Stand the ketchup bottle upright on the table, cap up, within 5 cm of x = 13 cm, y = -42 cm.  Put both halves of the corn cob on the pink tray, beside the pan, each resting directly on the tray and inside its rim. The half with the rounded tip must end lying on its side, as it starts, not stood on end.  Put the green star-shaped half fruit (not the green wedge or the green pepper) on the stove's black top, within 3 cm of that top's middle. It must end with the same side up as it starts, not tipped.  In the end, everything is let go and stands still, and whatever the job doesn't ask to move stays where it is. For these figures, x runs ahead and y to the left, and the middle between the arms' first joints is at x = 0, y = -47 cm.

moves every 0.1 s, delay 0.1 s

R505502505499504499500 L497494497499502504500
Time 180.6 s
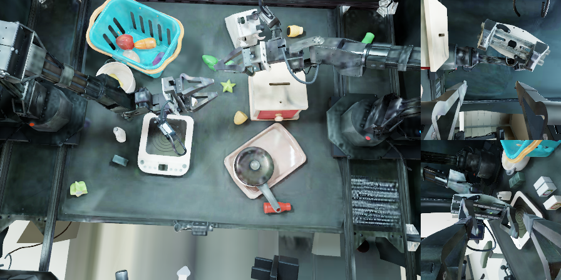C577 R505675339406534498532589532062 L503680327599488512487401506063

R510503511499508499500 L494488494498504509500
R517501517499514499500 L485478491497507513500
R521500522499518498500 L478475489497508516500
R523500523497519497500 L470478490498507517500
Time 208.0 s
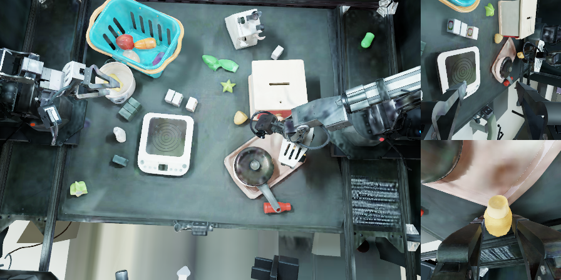C577 R564722294522596484540506591029 L442676322578562496562422496063

R484511495498494501500
R486508496499495501500
R489507497499497501500
R492506497
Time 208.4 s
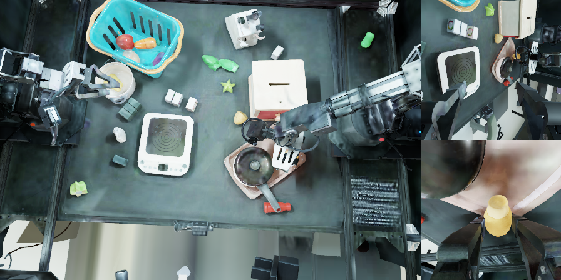C577 R561726293524596484533507594029 L442676322578562496562422496063

R493506497
R494506498
R494506498
R496504498
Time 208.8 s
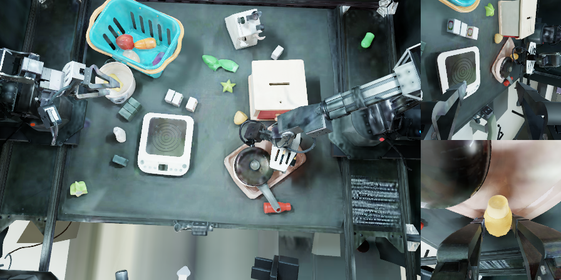C577 R560729292523596484532508594029 L442676322578562496562422496063

R497502499
R498501499
hold
hold
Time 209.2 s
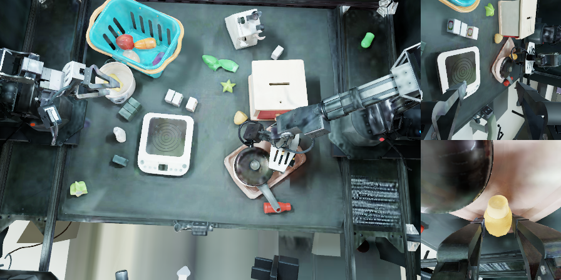C577 R559730292523596484532508594029 L442676322578562496562422496063

R498499499
hold
R498499499
R498499499
R498499499
hold
R498499499
R498499499
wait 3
R499500500500500500520
R498500500500500501520
R499500500500500500512
hold
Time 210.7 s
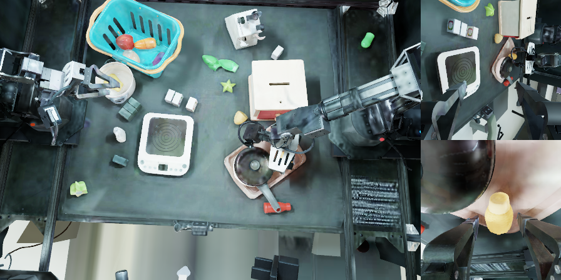C577 R559730292523596484532508594047 L442676322578562496562422496063

hold
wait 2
R499489501
R499477502
R497471501503506501500
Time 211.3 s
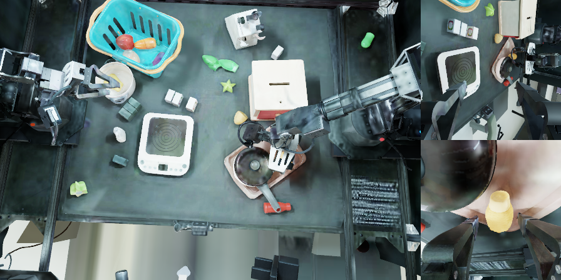C577 R559728292524596484532508595048 L442676322578562496562422496063

R497472502506513500500
R497473502509517500514
R498474502510518500514
R493477505510519501508
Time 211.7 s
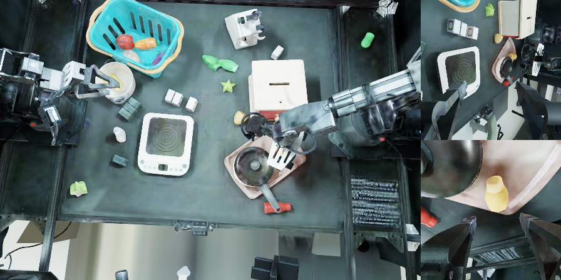C577 R558719293523597488547500588057 L442676322578562496562422496063

R489481508510519501500
R485487511511520502500
R483491513511520502500
R482494514510520502500
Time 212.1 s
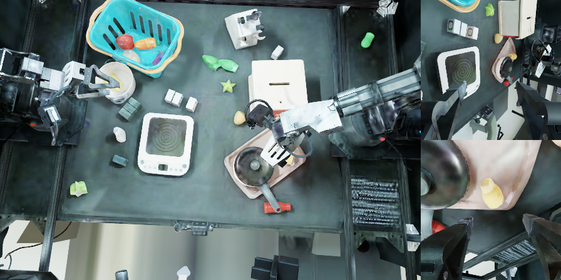C577 R555713295520598496567489574061 L442676322578562496562422496063

R483497514510520502500
R483499515510521502500
R482499516511522503500
R483500516511522503500
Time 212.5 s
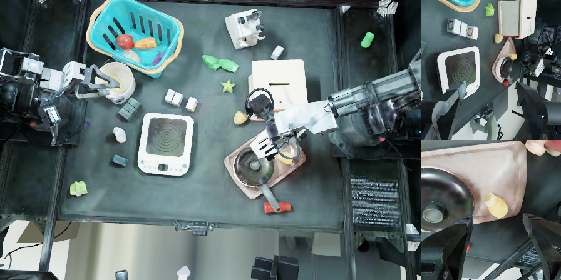C577 R549712299518598503583483553061 L442676322578562496562422496063

R483500516510521503500
R483500516510521504500
R483499517510521504500
R483499516510521505500
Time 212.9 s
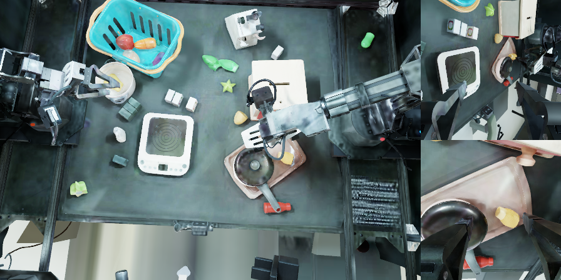C577 R544712304516598511594482528061 L442676322578562496562422496063

R483499516510521505500
R483499517510521506500
R483499518510521506500
R483500517510521507500
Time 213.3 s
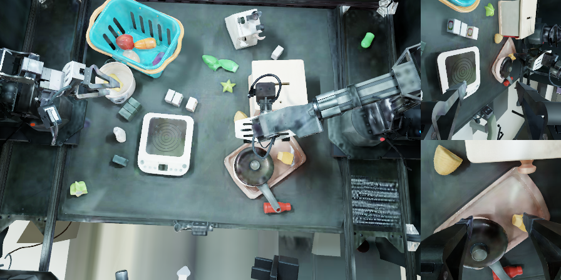C577 R538713308514597519599486501061 L442676322578562496562422496063

R483500518510521507500
R482500518509521507500
R481499519509521508500
R481499520509521508500
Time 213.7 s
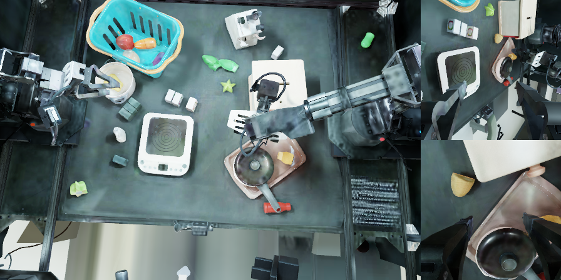C577 R533713312511596526597496475061 L442676322578562496562422496063

R481500520509520509500
R487500515507513506500
R488500514506511505500
R489501514505511505500
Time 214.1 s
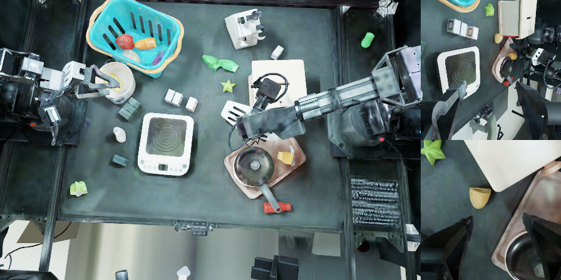C577 R528714317509594532590506456061 L442676322578562496562422496063

R489502514505511505500
R492500512504508504500
R495502509503505503500
R496503508502504503500
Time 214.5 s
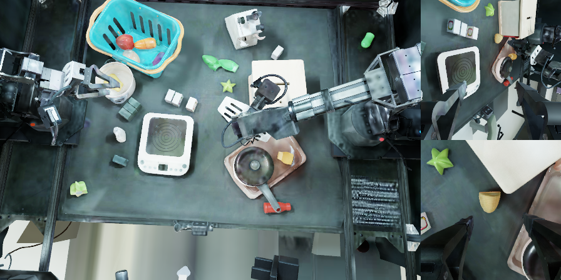C577 R525715319509593536584512448061 L442676322578562496562422496063

R497505508502504503500
R498506509502504502500
R500508510502504501500
R502506509502503500500
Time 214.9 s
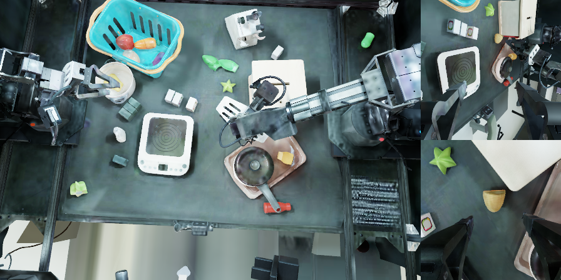C577 R523717320507593536582515445061 L442676322578562496562422496063

R503504508502502500500
R504502507
R504501507
R504501507
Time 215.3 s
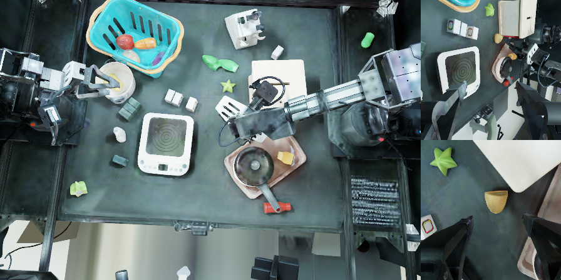C577 R522718320506593537582516445061 L442676322578562496562422496063

R504501506
R504501506
R504501506
R504501506
R504501506
R503500505
R503500505
R502500505
R502500505
R502500504
R502500504
R502500504
R503500504
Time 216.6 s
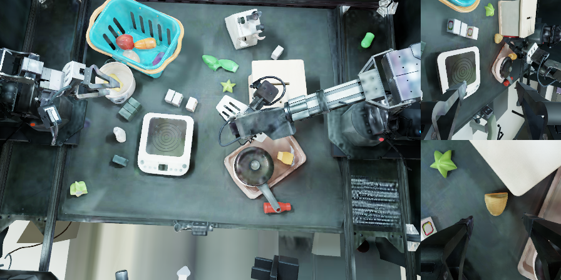C577 R523718321507593537581517444061 L442676322578562496562422496063

R502500503
R501499501
hold
hold
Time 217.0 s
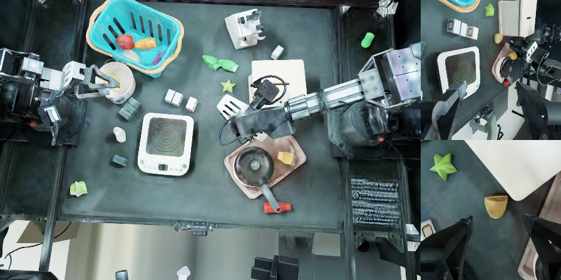C577 R524718322507592538581516444061 L442676322578562496562422496063

R499498501
R499498501
hold
R500498500
R499491501500500497500
R499484501499500493500
R494482501498500491500
R492485501498500490500
R492498500498500489500
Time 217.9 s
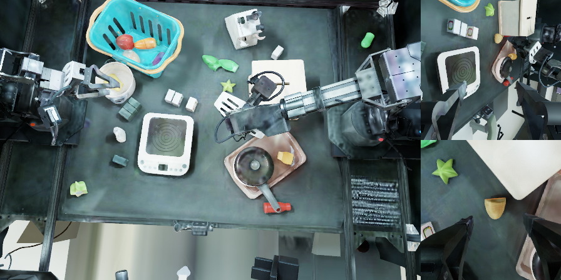C577 R524714322516591537582509444061 L442676322578562496562422496063

R493509500498500488500
R496520500497500486500
R497523501496500485500
R498516500497500489500
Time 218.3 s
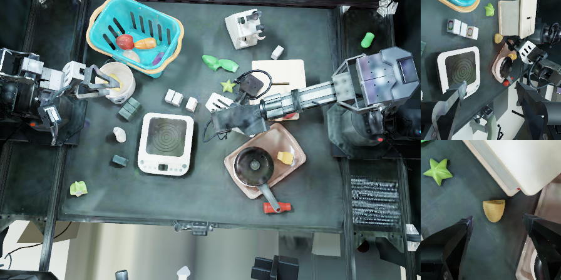C577 R523718323531588535582494444061 L442676322578562496562422496063

R499513501498500493500
R499512500498500496500
R499513500498500496500
R499510501498500497500
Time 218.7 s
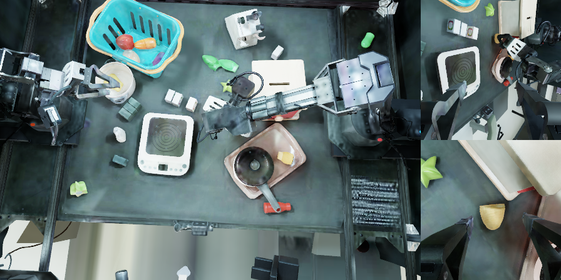C577 R524724324540585533581484444061 L442676322578562496562422496063

R498506500
R498505500
R498506500
R499507500
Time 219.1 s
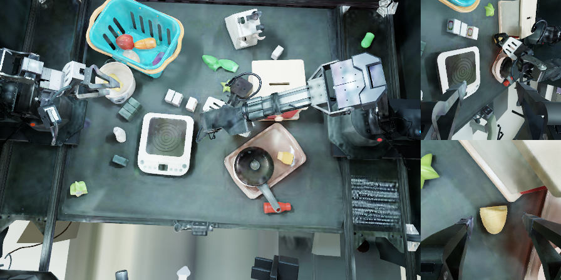C577 R524727324542585533581482444061 L442676322578562496562422496063

R501508500
R502506500
R502504500
R501502500
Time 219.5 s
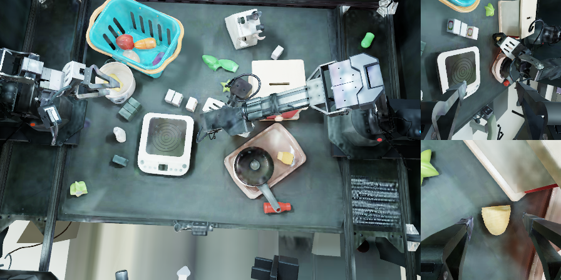C577 R524729324541585532581482444061 L442676322578562496562422496063

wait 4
R502500501
R503501503
R502501502500500500495
R501500501500500500495
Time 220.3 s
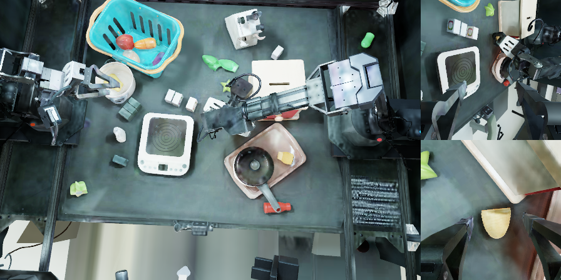C577 R524730325542585532581482444060 L442676322578562496562422496063

R500499500500500500492
R500499500500500500492
R500499500500500500492
R500499500500500500492
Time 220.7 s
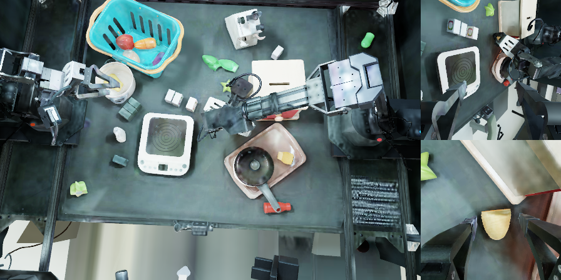C577 R525730325542585532581481444050 L442676322578562496562422496063

R500499500500500500492
R500499500500500500492
R500499500500499500492
R500499500500500500492
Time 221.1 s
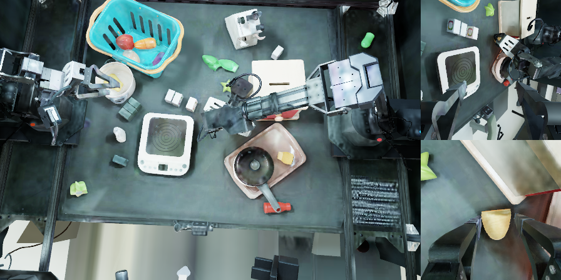C577 R525730325542585532581481444039 L442676322578562496562422496063

R500499500500500500492
R500499500500500500492
R500499500500500500492
R500499500500500500495
